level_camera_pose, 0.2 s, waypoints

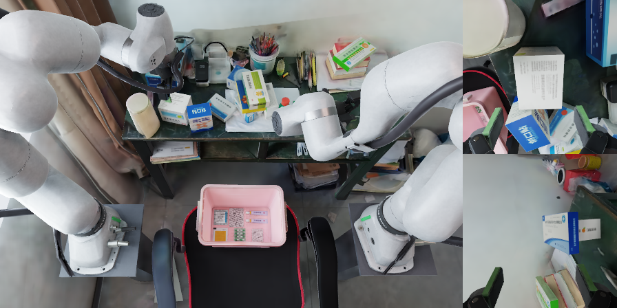R 423 878 600, 88 30 36, -25 95 -18, 91. L -212 927 705, -1 100 -1, 24 1 97, 90. Camera 1083, 0 90 44, 100 1 0
R606719400588530536475595482091 L447732426499600499524501597090

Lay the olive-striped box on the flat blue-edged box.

R591727402583553520453584474091 L447732426499600499524501597091
